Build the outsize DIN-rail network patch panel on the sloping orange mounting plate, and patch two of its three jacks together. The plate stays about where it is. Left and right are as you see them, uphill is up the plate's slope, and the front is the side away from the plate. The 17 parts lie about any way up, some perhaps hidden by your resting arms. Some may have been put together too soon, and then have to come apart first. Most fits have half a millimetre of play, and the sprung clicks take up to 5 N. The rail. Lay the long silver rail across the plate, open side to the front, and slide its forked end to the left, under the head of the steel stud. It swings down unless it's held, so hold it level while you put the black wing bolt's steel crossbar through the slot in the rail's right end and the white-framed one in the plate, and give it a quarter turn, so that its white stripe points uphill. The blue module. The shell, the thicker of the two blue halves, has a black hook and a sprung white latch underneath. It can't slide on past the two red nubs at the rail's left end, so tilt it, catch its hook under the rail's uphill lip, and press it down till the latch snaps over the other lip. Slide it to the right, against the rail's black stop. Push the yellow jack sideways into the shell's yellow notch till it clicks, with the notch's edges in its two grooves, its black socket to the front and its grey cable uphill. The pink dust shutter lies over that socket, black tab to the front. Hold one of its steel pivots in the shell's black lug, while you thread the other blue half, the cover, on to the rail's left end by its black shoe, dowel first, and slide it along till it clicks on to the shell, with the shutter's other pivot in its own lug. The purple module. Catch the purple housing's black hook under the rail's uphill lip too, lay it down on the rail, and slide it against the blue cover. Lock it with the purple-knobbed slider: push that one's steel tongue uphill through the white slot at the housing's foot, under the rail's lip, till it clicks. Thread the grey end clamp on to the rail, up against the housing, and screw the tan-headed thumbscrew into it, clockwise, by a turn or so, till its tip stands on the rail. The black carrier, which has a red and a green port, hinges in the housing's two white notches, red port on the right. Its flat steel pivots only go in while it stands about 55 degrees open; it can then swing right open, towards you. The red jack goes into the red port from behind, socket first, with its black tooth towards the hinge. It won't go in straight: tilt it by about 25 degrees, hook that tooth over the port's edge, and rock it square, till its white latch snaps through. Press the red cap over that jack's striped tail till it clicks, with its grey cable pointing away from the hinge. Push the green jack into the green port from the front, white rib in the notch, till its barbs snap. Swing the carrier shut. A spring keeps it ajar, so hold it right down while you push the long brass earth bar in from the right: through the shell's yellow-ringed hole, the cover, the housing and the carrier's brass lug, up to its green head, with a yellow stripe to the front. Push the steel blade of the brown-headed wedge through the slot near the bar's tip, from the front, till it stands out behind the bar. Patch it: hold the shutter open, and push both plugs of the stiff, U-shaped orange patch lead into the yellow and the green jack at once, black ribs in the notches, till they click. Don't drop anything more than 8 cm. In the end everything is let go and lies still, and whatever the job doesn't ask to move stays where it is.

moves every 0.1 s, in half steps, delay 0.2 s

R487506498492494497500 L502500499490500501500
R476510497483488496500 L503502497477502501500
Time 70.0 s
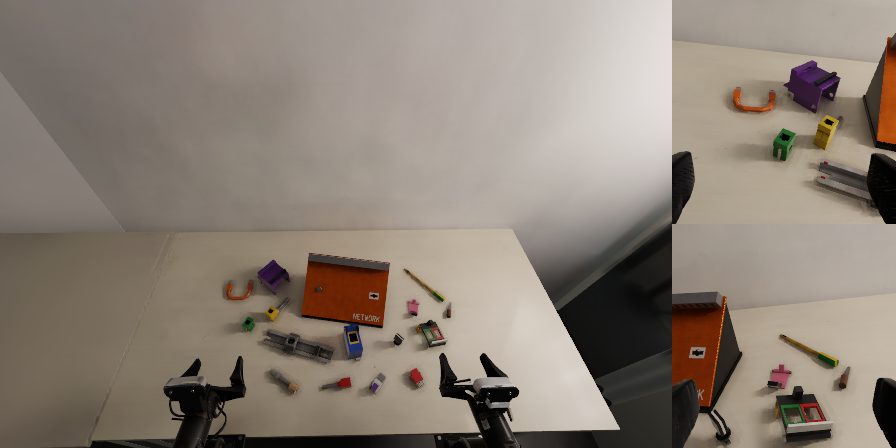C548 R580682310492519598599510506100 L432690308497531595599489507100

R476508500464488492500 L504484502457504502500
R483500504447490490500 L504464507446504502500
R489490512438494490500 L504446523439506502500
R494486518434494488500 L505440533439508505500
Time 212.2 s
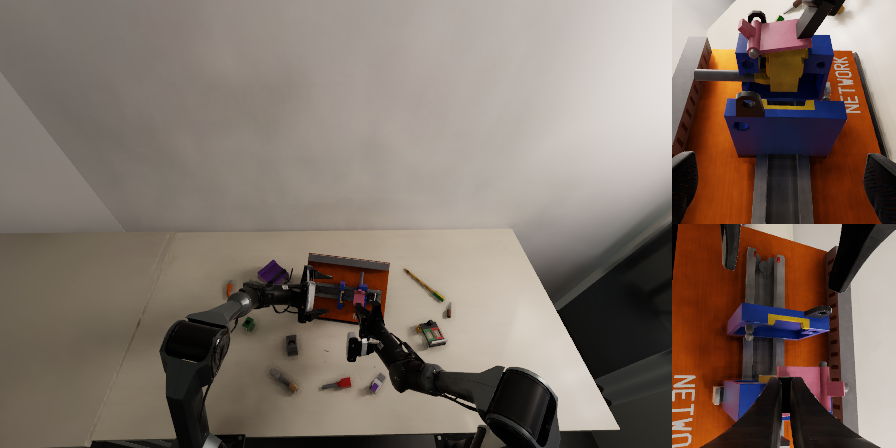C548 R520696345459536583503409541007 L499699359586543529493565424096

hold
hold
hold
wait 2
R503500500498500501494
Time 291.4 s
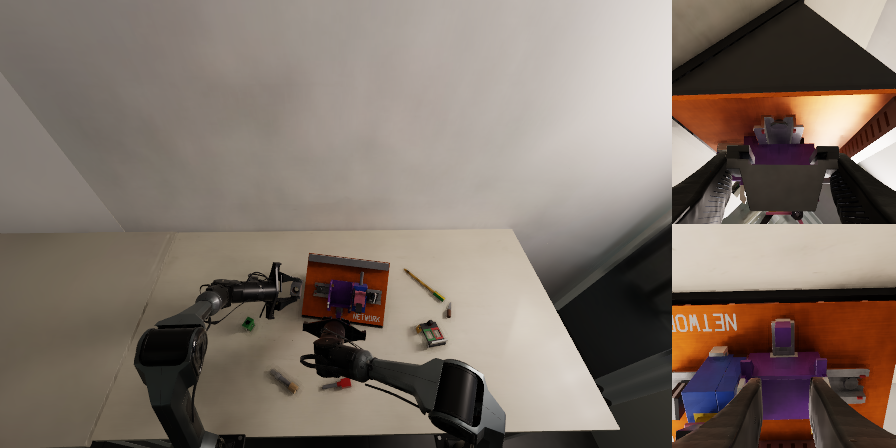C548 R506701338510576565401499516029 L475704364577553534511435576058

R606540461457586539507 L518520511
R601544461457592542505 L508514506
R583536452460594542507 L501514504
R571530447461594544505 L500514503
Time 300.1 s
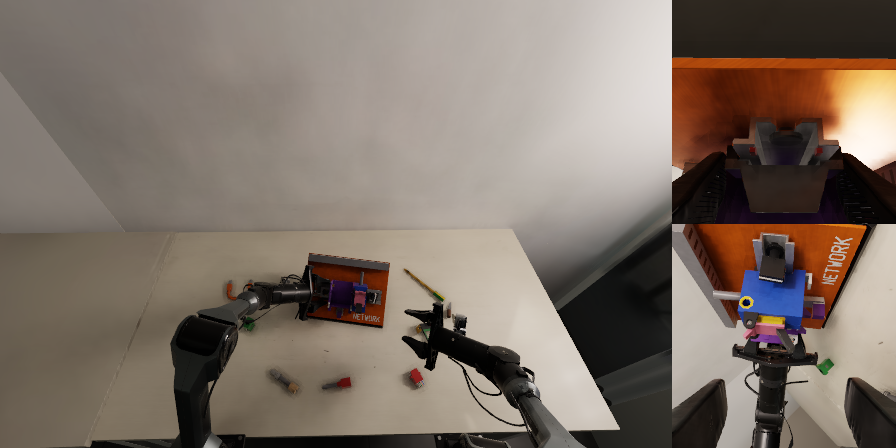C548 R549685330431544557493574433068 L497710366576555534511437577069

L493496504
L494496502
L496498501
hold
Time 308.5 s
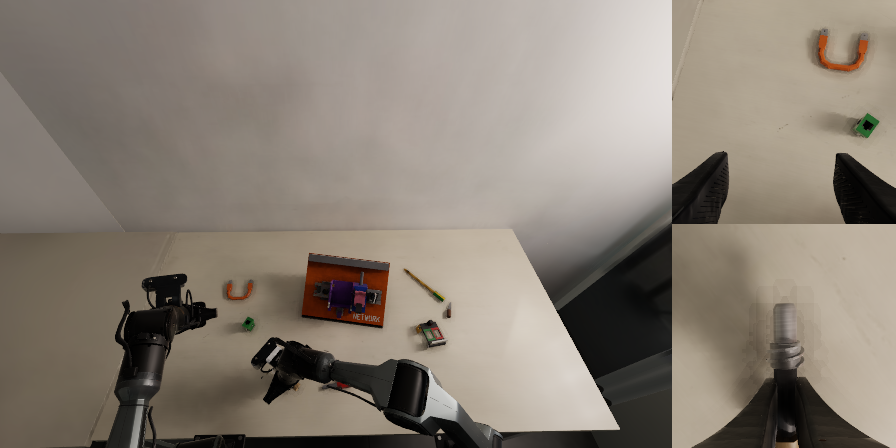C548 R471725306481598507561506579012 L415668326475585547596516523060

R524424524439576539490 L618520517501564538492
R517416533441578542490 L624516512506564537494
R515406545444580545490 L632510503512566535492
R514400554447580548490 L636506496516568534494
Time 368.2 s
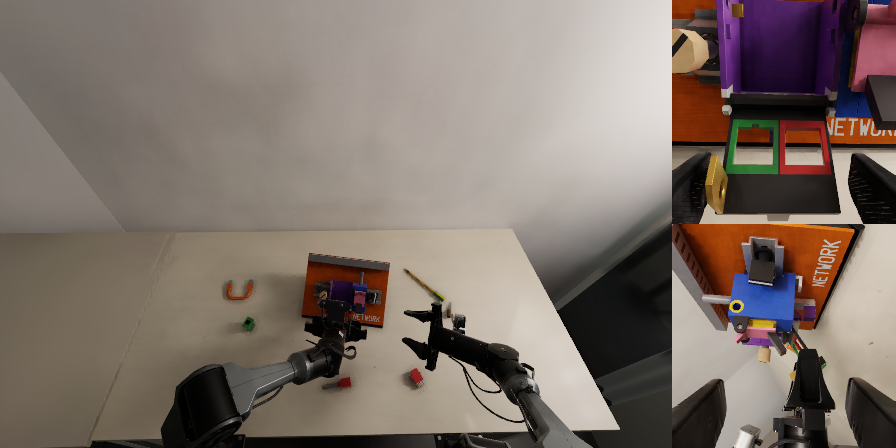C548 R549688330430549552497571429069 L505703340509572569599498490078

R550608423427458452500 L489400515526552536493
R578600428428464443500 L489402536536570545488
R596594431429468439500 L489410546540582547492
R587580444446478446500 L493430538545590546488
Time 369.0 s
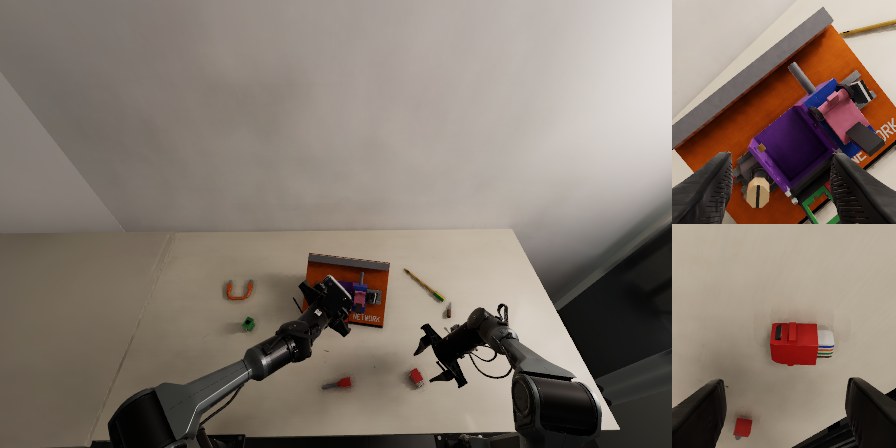C548 R565716312458589484544504410069 L503676347535555576566543439055

R502512493 L501434470573584527492
R502508493 L509424455580584526490
R502506493 L500426450586576529493
R502506493 L486450446588562535500
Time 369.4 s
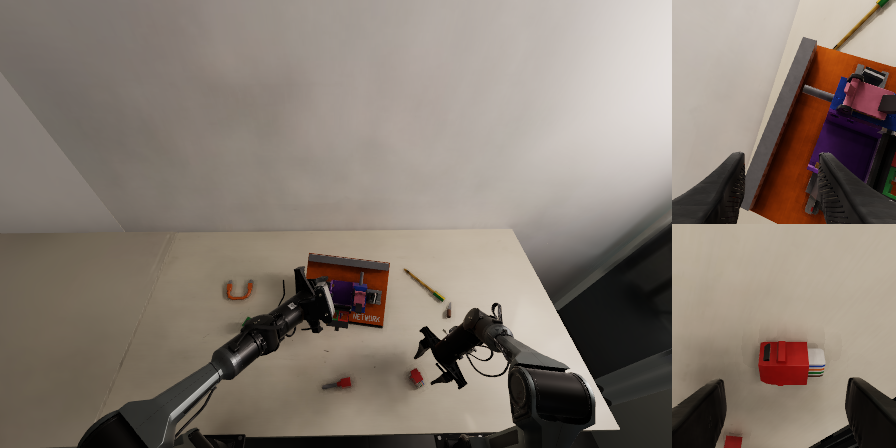C548 R566719311461590482545502411069 L498666347557537573527576441041

R502506493 L480470443589554537500
R502506493 L486520438583550545500
R502504496 L491558434578548551500
L496568443562538544500
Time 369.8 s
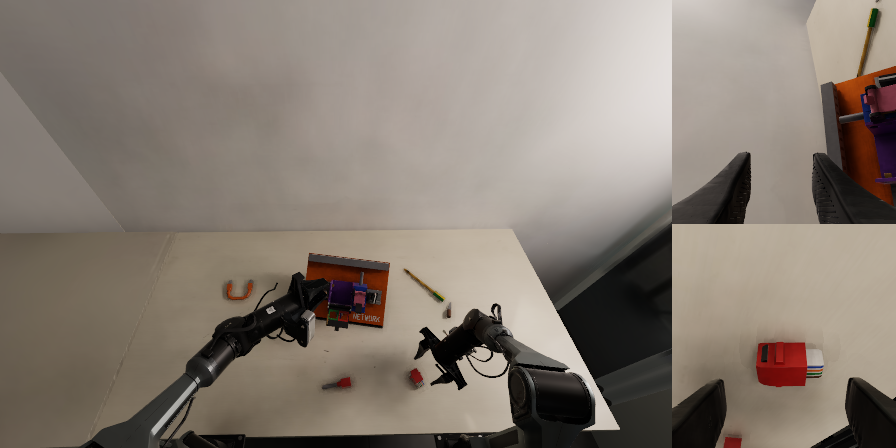C548 R566719311461590482545501410069 L497657339577517561494598481036

L496562453548530535500
L498538473528518518500
L500522487512510508500
L499514496
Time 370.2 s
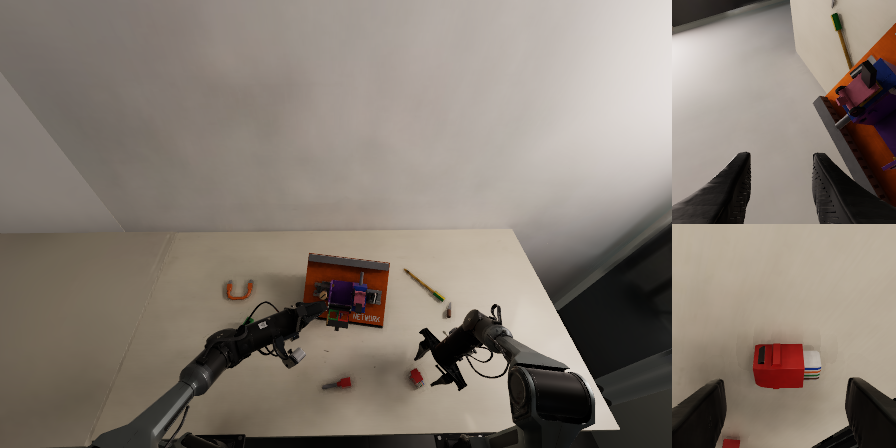C548 R566720311462591481544501410069 L496665330585517550470594519036

L499514498
L500514500
L500514500
L500512500
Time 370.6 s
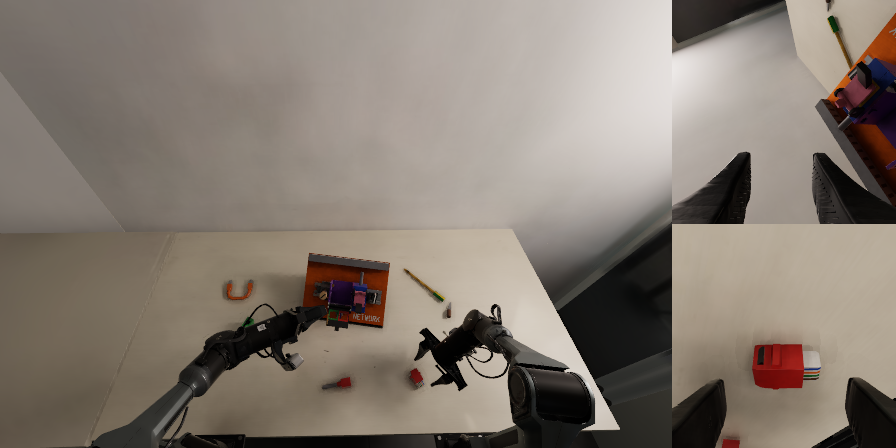C548 R566720311462591481545500410069 L496666329586517548469592524036

L500508500
hold
hold
hold
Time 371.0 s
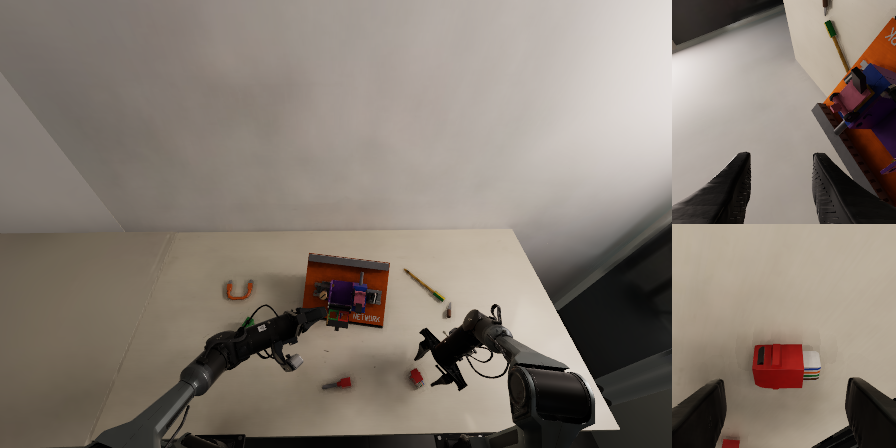C548 R566720311462591481545500410069 L496668328586518547469592523036

hold
R499508498500498500500
R496518495499496498500
R492526494
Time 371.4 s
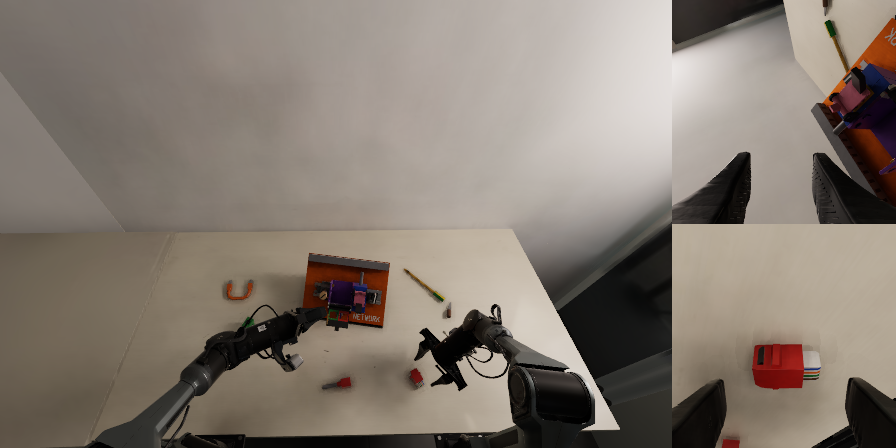C548 R566720311462591481545500410069 L496668328586517547469592523036

R490526495
R489524496
R492514499
R490512501
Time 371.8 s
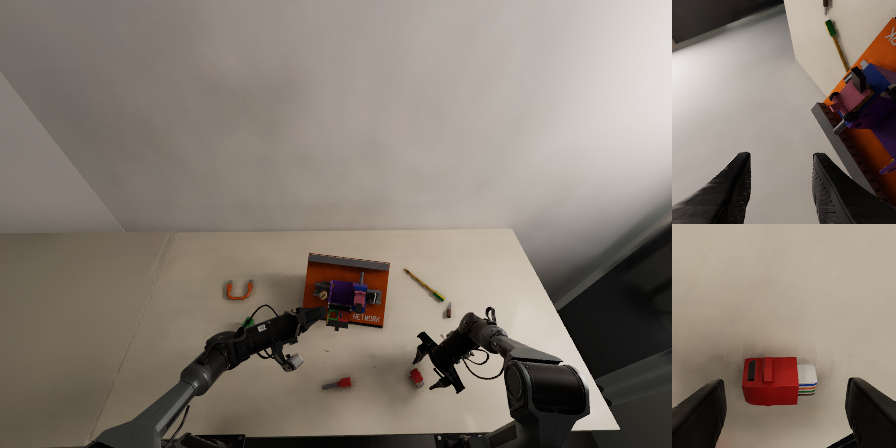C548 R566723309464591479546498411069 L496667328586517547469592522036

R489512502
R487514500
R487514500
R487512500
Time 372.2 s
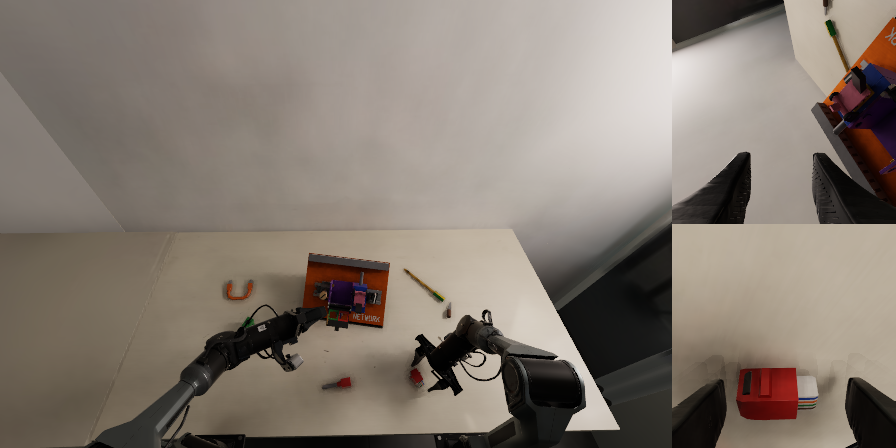C548 R565727308464591479547498412069 L496668328586517547469592522036

R490508501
R491504502
R494500502
R495498504
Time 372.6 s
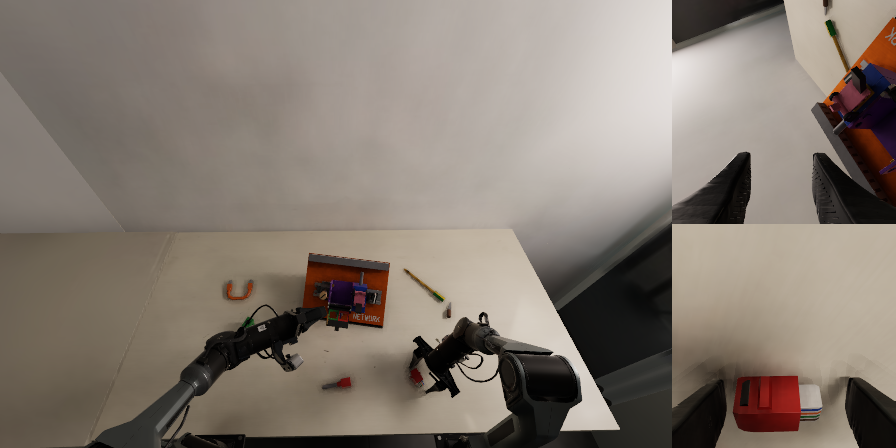C548 R564729308464591479547498412069 L496668328586517547469592522036

R494498502
R494498502
R497498503
hold
hold
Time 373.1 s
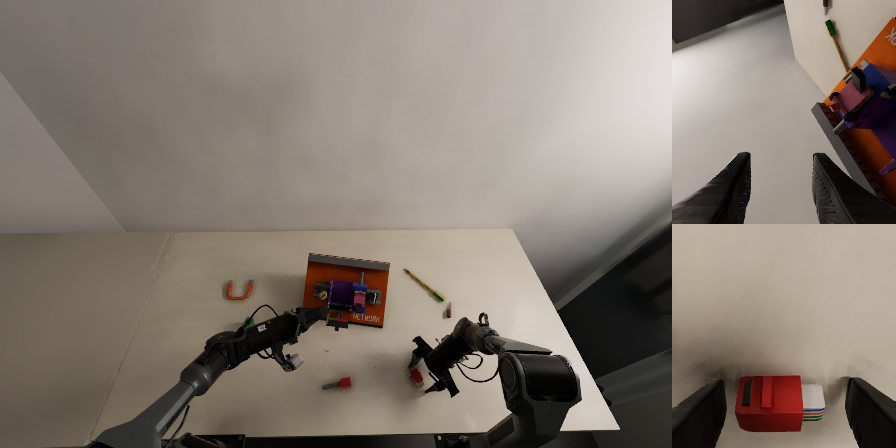C548 R564729308464591480546499411069 L496668328586517547469592522036

hold
R498500501501500502460
R500500500500500500460
R500500500500500500460
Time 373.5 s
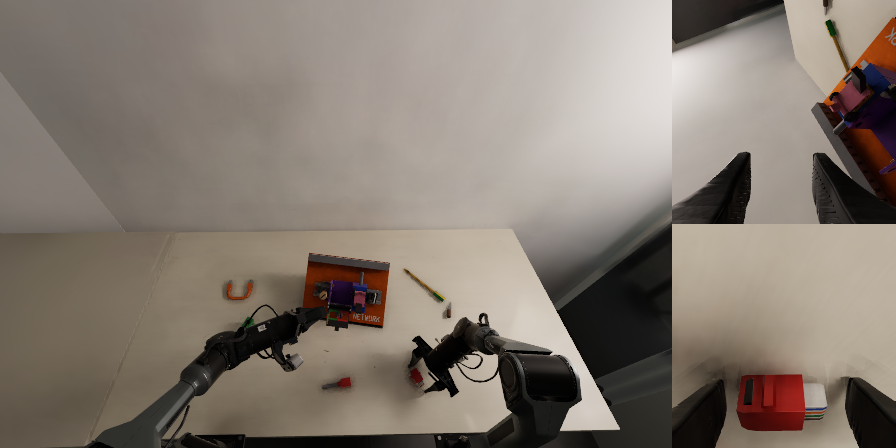C548 R564729308463591480546499411063 L496668328586517547469592522036

R500500500500500500460
R500500500500500500460
R500500500500500500460
hold
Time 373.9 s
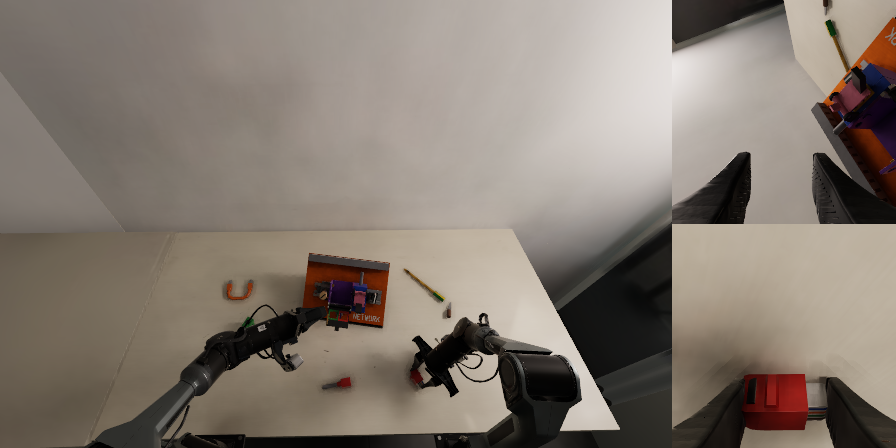C548 R563728308463591480547500412046 L496668328586517547469592522036

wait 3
R500492500 L512502508
R500482500 L524504516
R495464510503502500490 L542506527
R490446519503506500490 L555506537
R468430554510516502490 L547504533
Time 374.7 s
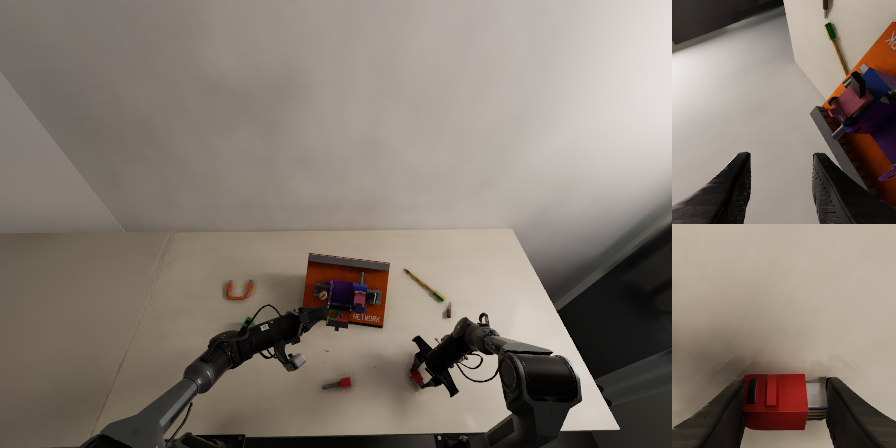C548 R563728308463591480546500411046 L498669329587518547470593522036

R444422582517524504490 L533502527
R419412602520532511490 L517498517
R401402609521538519490 L508494509
R388390599519538526490 L502494506
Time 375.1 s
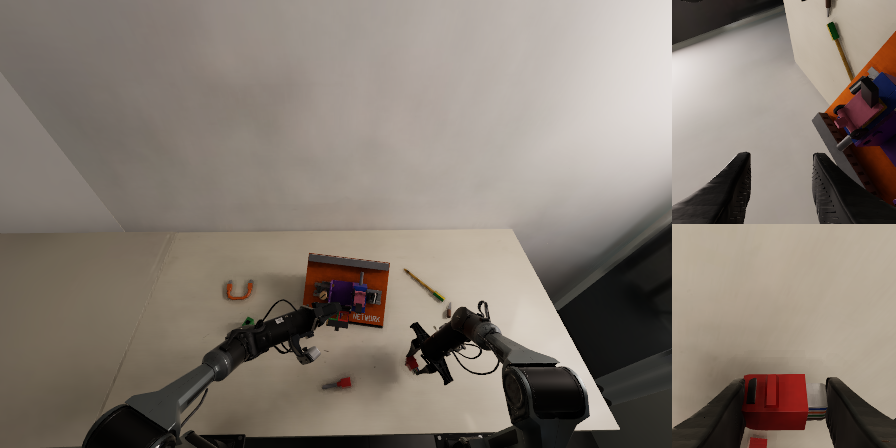C548 R559720315461591486540503409046 L505670333587518547469593521036

R383382590516538528490 L502494506
R381372576515536532490 L502494506
R380366566513534536490 L502492506
R383360548510530539490 L501494504
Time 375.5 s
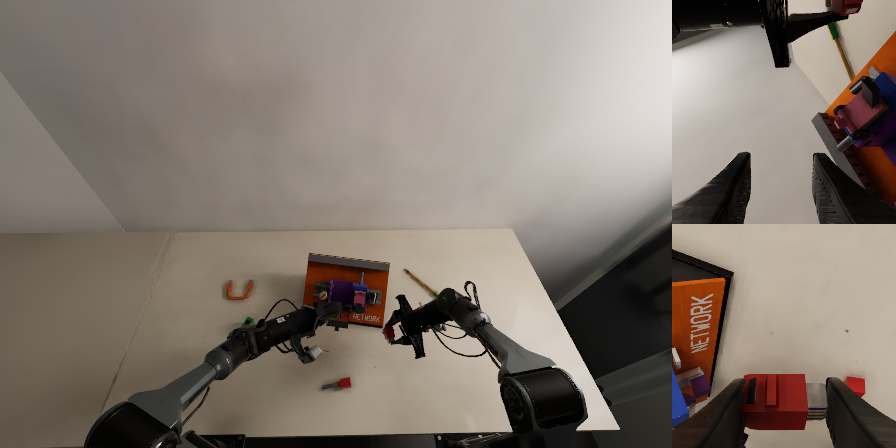C548 R540703332450586505519516403046 L505671334586518547469593521036

R384358537507526542490
R408378521503520534490
R430400513503516529490
R461436507503510519490
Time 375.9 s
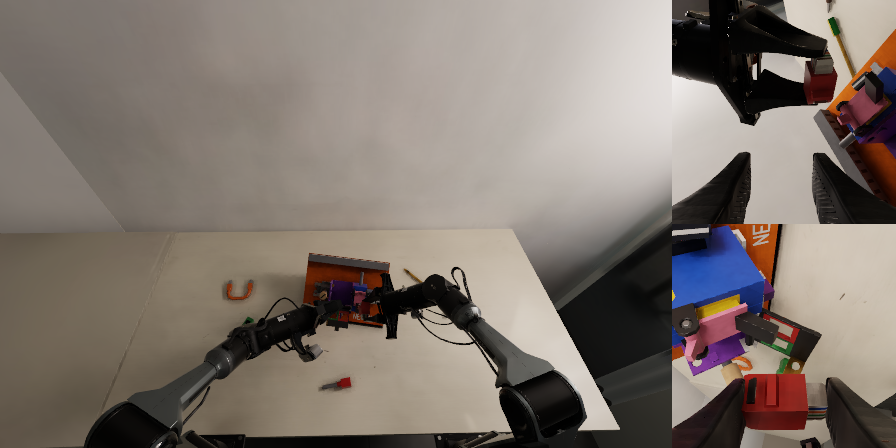C548 R521685340436575516501521402046 L505670334586518548469592522036

R481458506503506510490
R494470505505504506490
R497474505505502503490
R497476505505502503490
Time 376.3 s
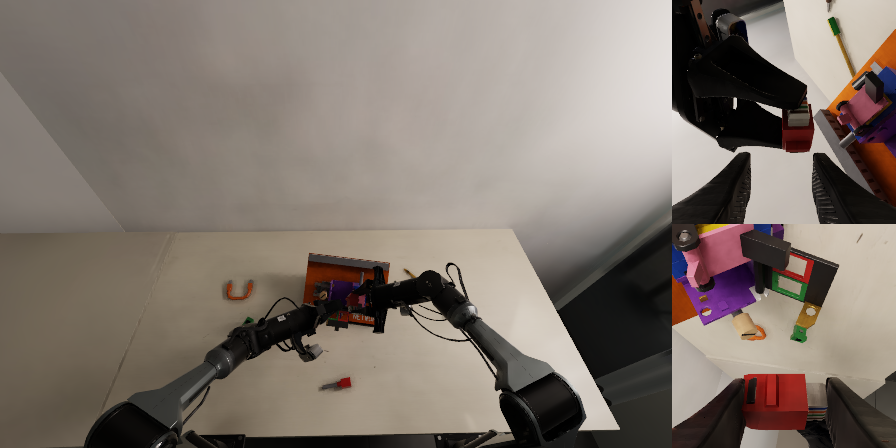C548 R514677340431570518495519402046 L505670334586518548469592522036

R497476505505502503490
R498482504505502503490
R500488503
R500494503
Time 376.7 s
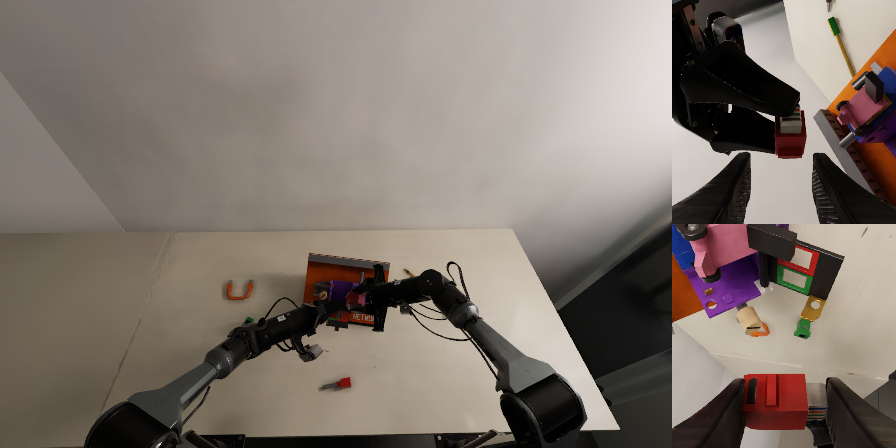C548 R514676341430569519494520402046 L505670334586518548469592522036

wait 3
L507502505
L515506511500502500500
L524508516
L527510519
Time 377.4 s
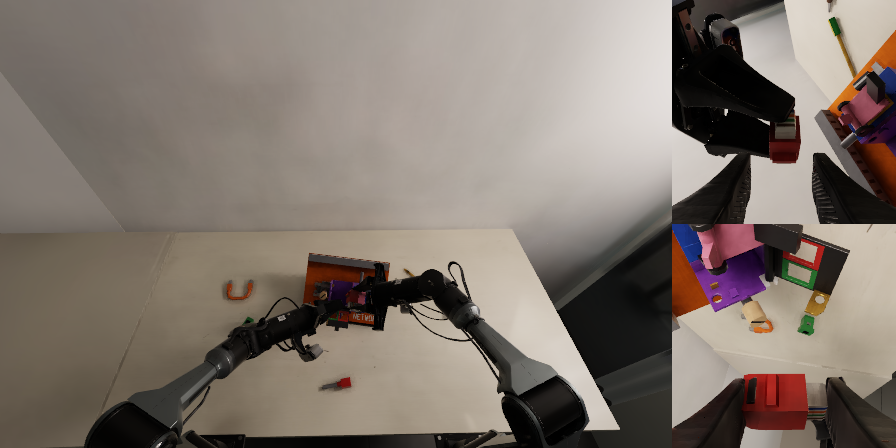C548 R514674341430568520493522403046 L506670335586518547469592522036

L520506514
L517506514
L517508514
L517508514
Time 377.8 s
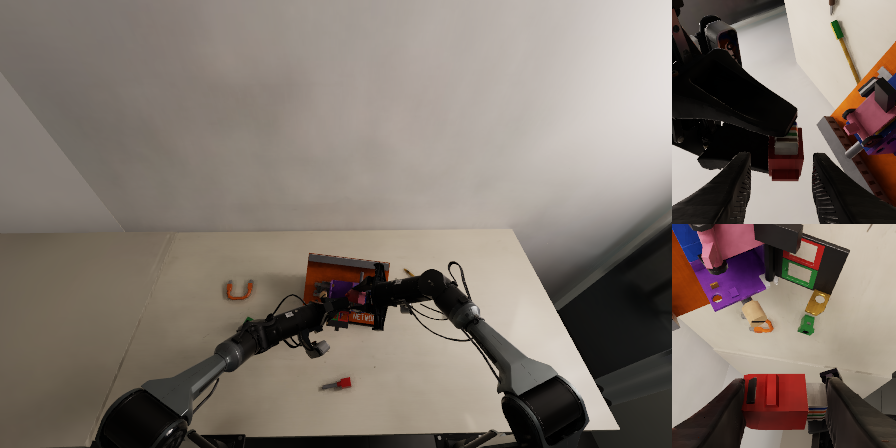C548 R514674341430568520493522403046 L510671337587518546469592522036

L512506511
L512504511
L512506511
L513506512
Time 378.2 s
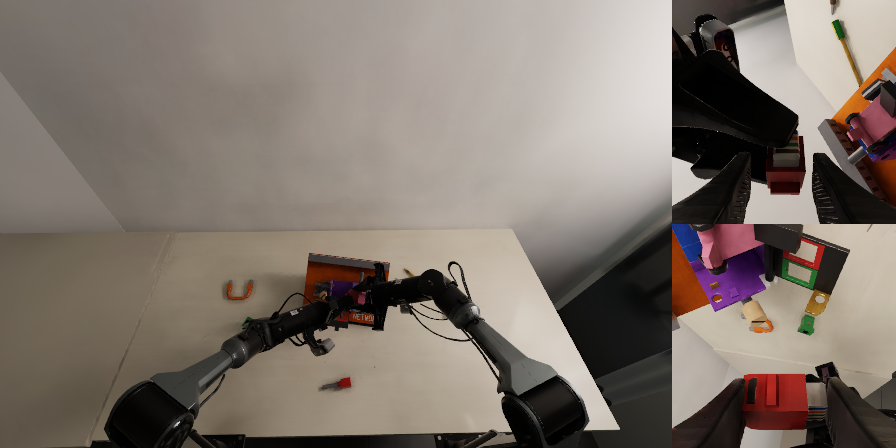C548 R514674341430568520493522403046 L513671338587518546469592522036

L513506512
L509506511
L505504506
L501504504
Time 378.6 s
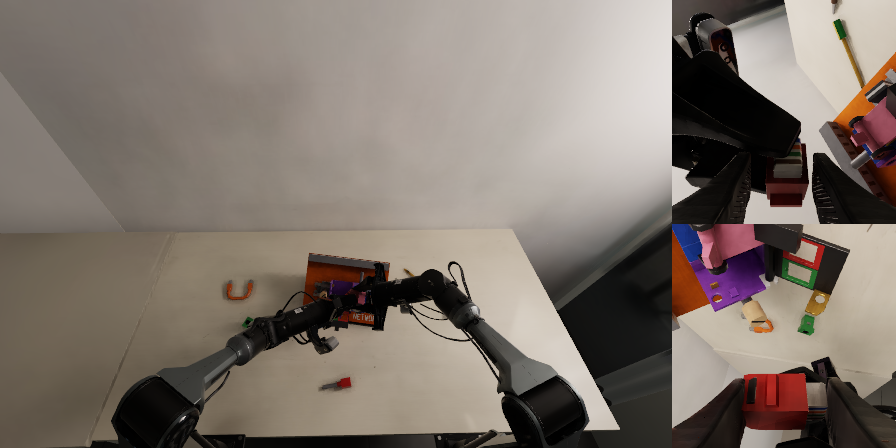C548 R514674341430568520493522403046 L515672339587518546469592522036

L501504504
L501504504
L500502506
L500502503
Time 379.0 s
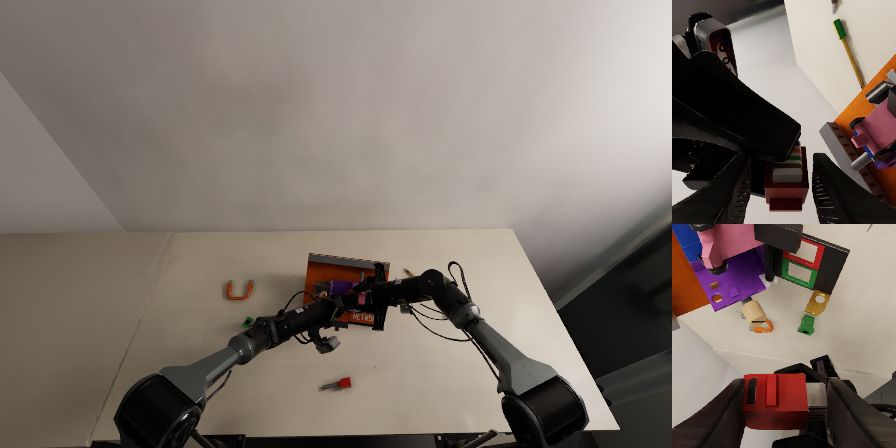C548 R514674341430568520493522403046 L515672340587518547469592522036

hold
hold
hold
hold
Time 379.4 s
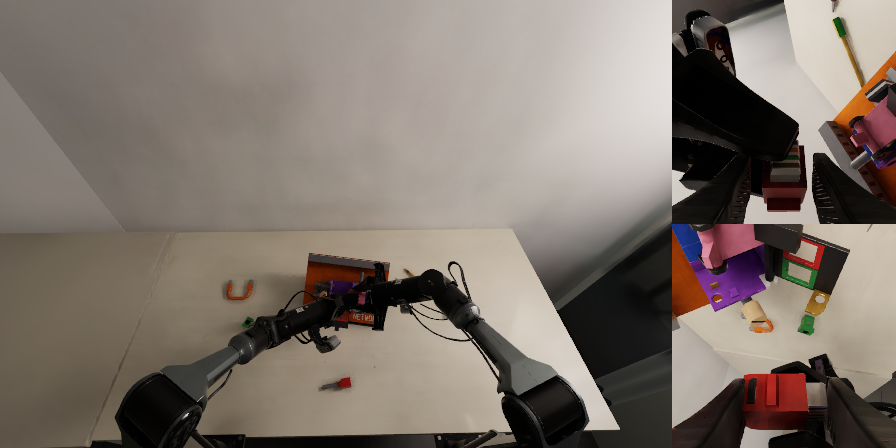C548 R514674341430568520493522403046 L515672340586518547469592522036

L500500500500500500464
L500500500500500500464
L500502500500500500479
L500500500500500500480
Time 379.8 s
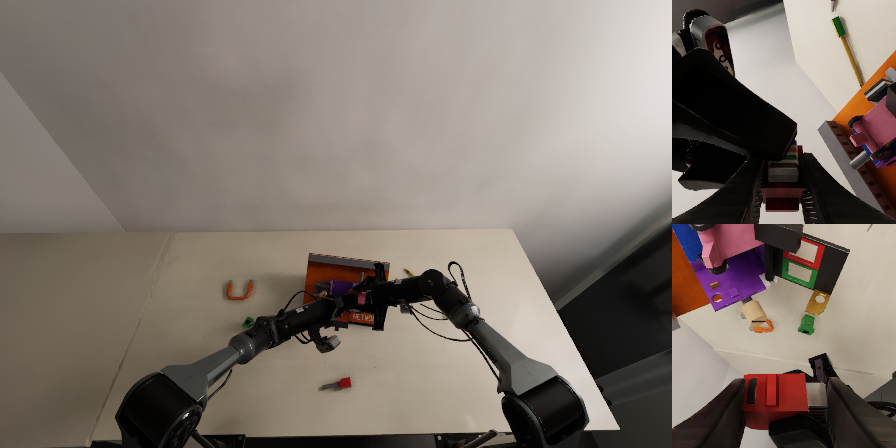C548 R514674341430568520493522403046 L515672340586518547469592522022

L500500500500500500480
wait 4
R502500499500500500514
R502500499500500500514
R515488495500500500512
R529476491
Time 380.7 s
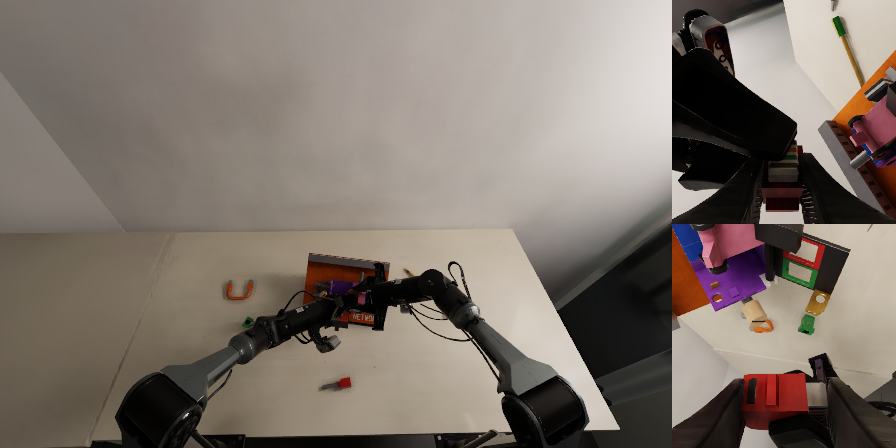C548 R514674341430568521493522403052 L515672340586518547469592523021

R539466487
R544464483
R532476485
R519492489
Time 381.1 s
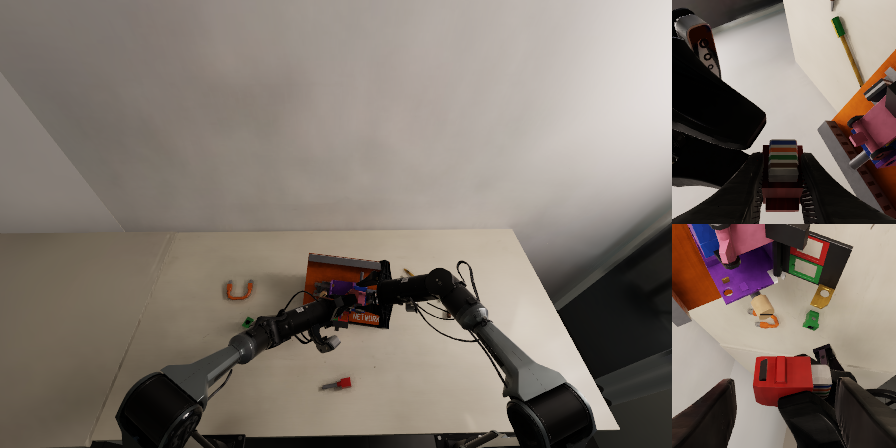C548 R518670341429567522491523403058 L515673340586518547469592522021

R511502491
R508504493
R508504493
R508504493
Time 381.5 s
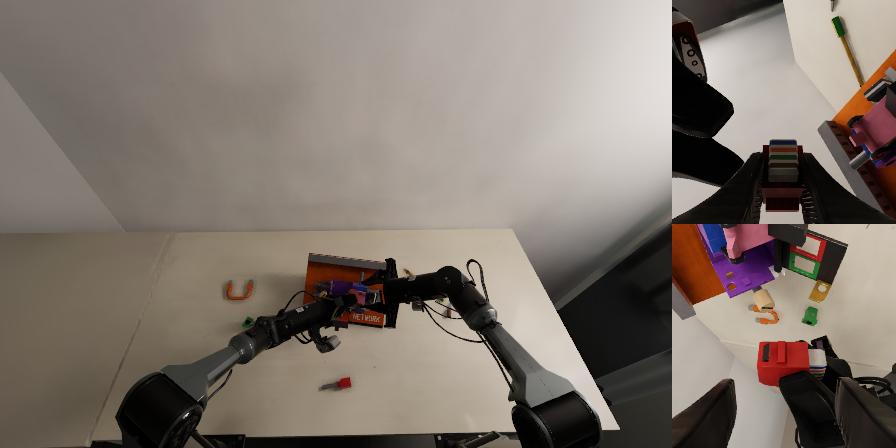C548 R520667340429566522492523403058 L515673340586518547469592522021

R506504495
R506502498
hold
hold
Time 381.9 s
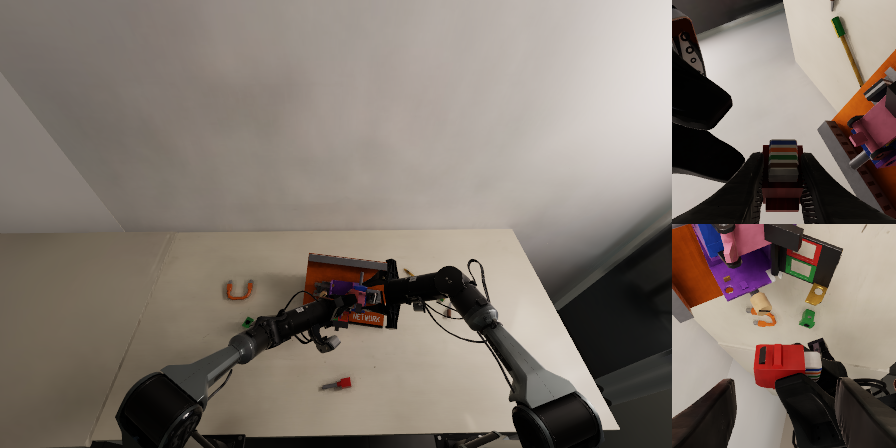C548 R521668340429567521492523403058 L515673340586518547469592522021

hold
hold
R507506496503498500500 L498488513491492492490
R516514491507494502500 L495474528480484486490
R535528486518490506505 L490448553460466471490
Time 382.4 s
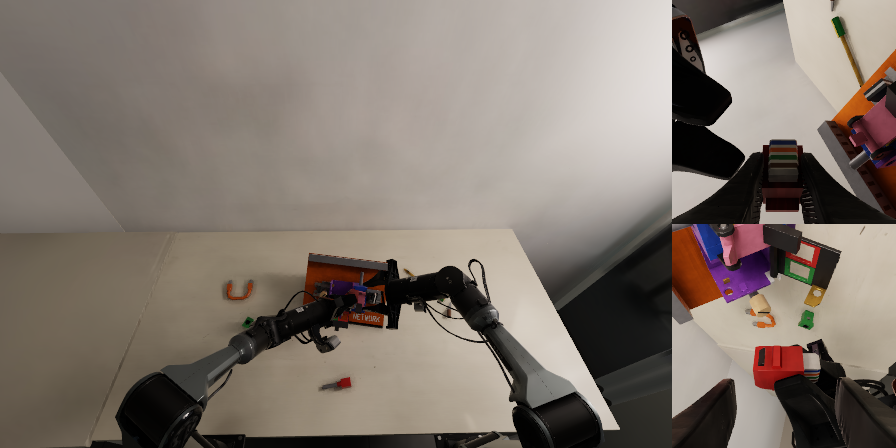C548 R521668340430568521493522403058 L515673340586518547469592522021

R550538481529486509505 L486426573445454458490
R558540479539488511507 L483432581433444452490
R562540481547492512500 L481446582427440452490
R565540486552500508506 L500464574426446453490
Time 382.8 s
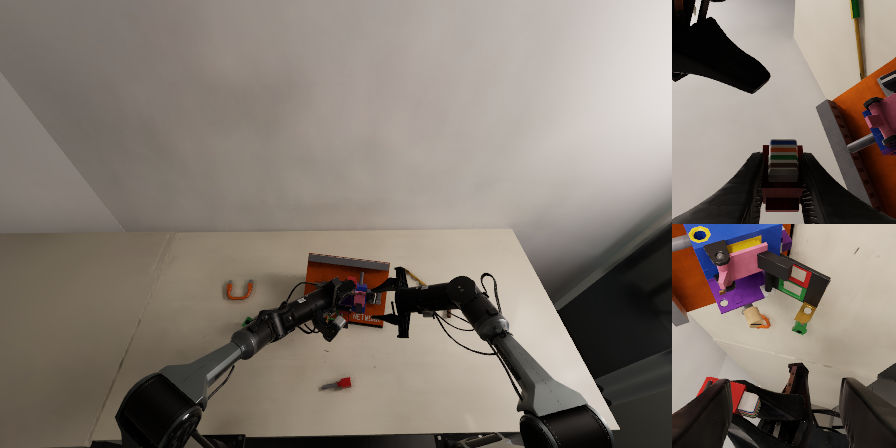C548 R527672337428565522497528404062 L514668348580518557477597501021

R567540490556506504500 L516474568428452453490
R567542490557512499500 L494524563423436466490
R569542488556516494500 L463566561415420484490
R556534491545516491500 L454576542415416484490
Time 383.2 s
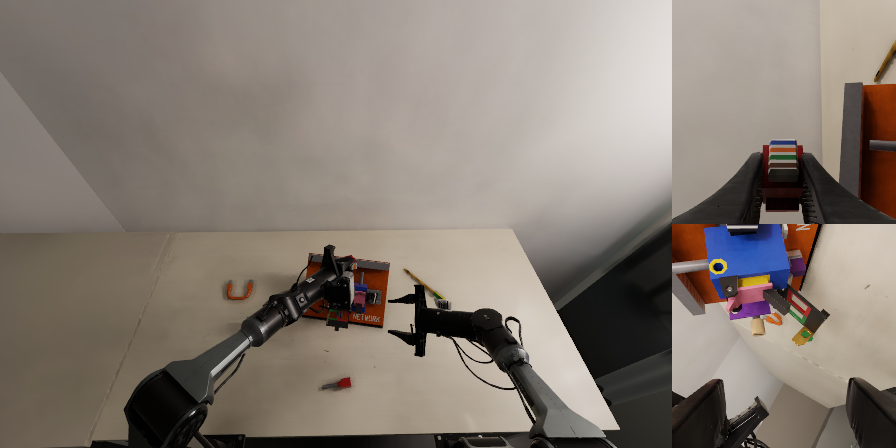C548 R539679332424553538496555416070 L514660362563526573514589456022

R543526495533514490500 L462568520418420475490
R525514502519510494500 L479552494426422466490
R514508504510506497500 L489542481432422464490
R507504505 L495542460432420464490
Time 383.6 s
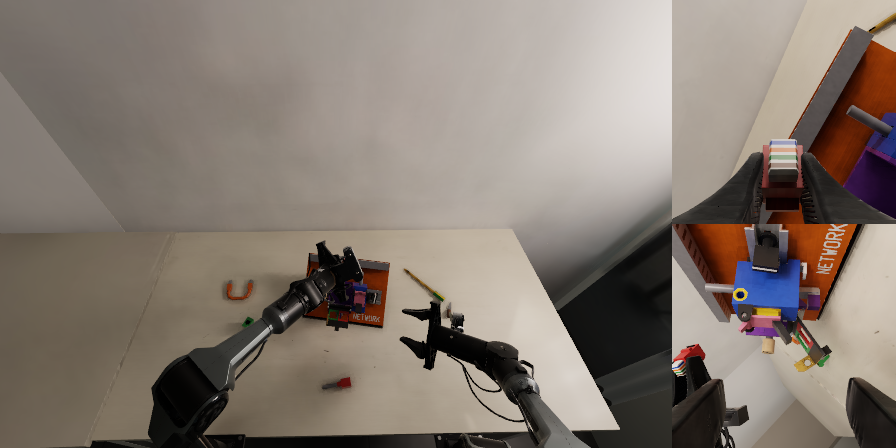C548 R547685330429545554494572431070 L508671369533556576548560436022

R503502503 L498544446432420466490
R503504503 L504556428433418471490
R503504503 L509568418434418472490
R501504502 L510586423442426479490
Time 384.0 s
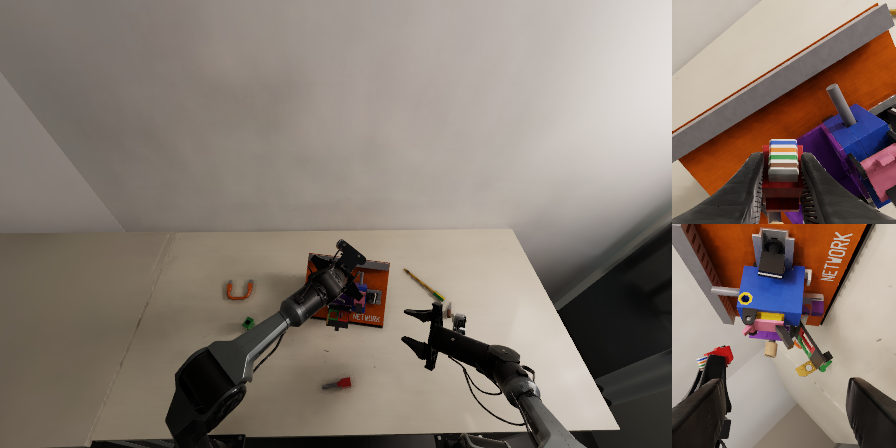C548 R548685330430544556494574433070 L507677364516575564579529446022

L509598431452436484490
L507580459471458491490
L502560480485476495490
L498532494494492500490
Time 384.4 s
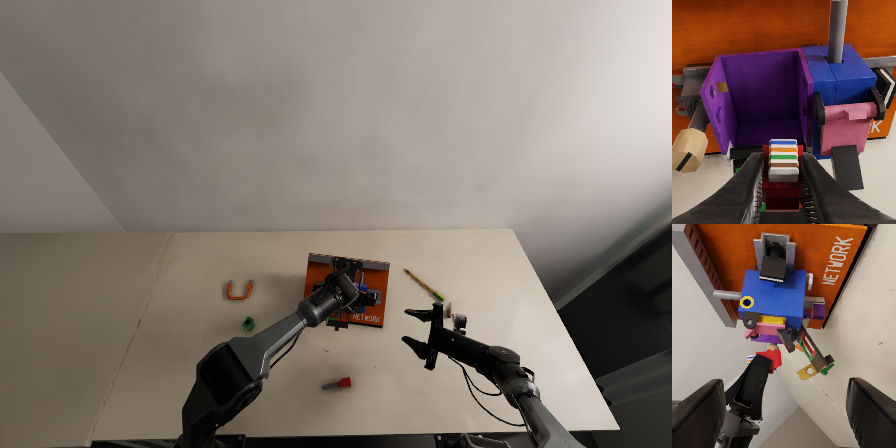C548 R549685330431544557493575434070 L509690351505592540598504480022

L498514501
L501504504
L501502504
L501502504
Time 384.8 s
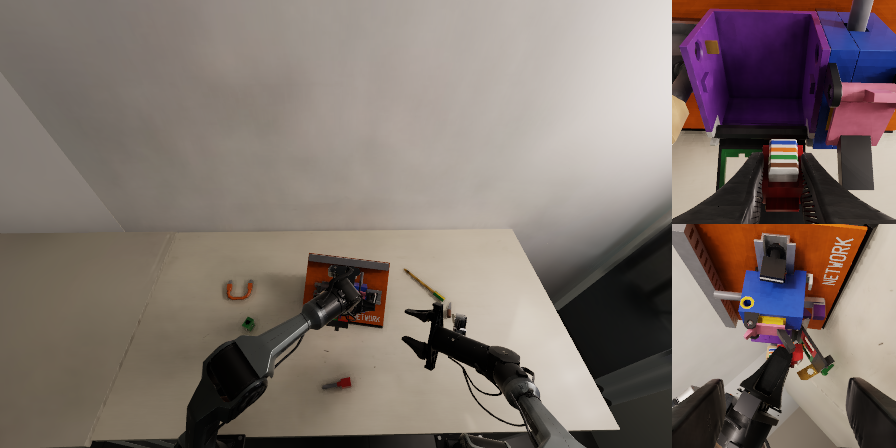C548 R549685330431544557493575434070 L509697347502594533599501490022

L500502503
L497502503
hold
hold
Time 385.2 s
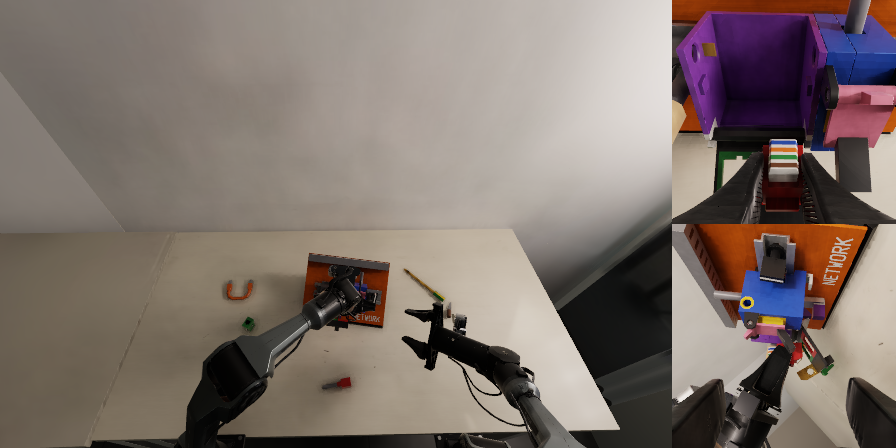C548 R549685330431544557493575434070 L510697348503594534599501490022

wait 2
L500502500
L500504500498498501490
L500508500
L500508500
L500506500
L499504498
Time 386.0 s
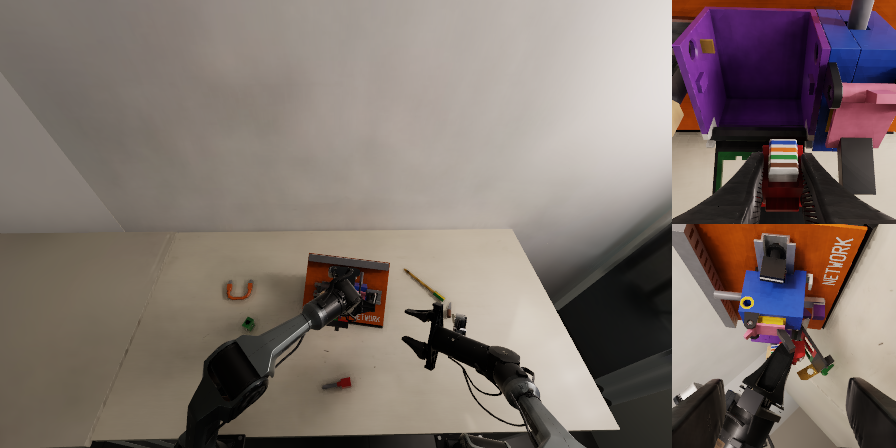C548 R549685330431544557493575434070 L509698348502594533599501490022

L499504498
L499504498
L499502498
L499502498
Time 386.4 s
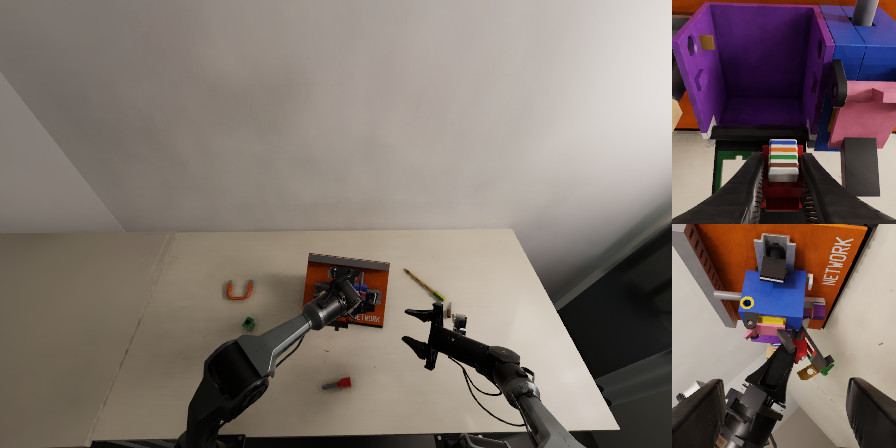C548 R549685330431544557493575434070 L509699347502594533600501490022

hold
hold
L499502498
L499504498
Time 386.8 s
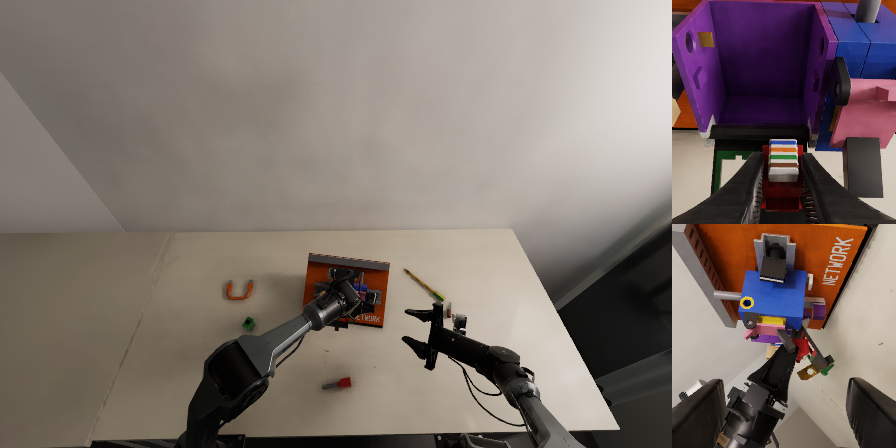C548 R549685330431544557493575434070 L509700347502594533600501491022

L499506498
L499506498
L499504498
hold
